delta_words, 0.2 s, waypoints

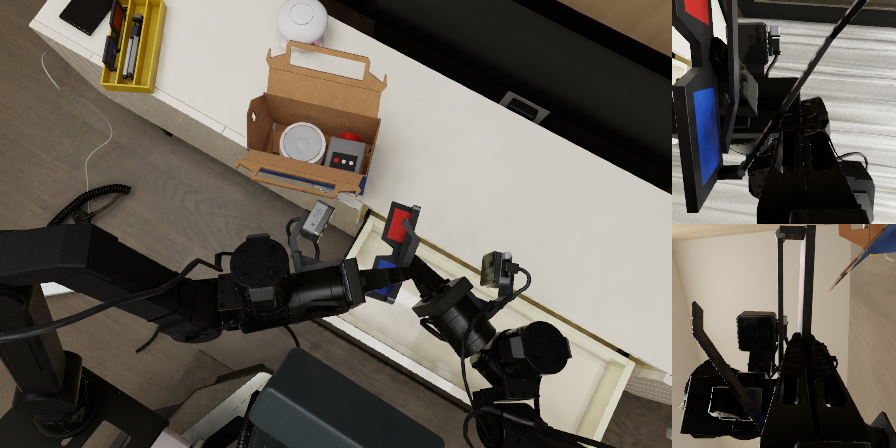R 87 631 72, -64 -4 77, -13 99 -6, 5. L 85 581 43, 97 11 20, 10 -99 6, 0. Camera 869, 0 98 18, 100 0 0

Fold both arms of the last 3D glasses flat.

R right 0 close 5 L right 2 down 27 away 22 ccw 1 tipleft 1
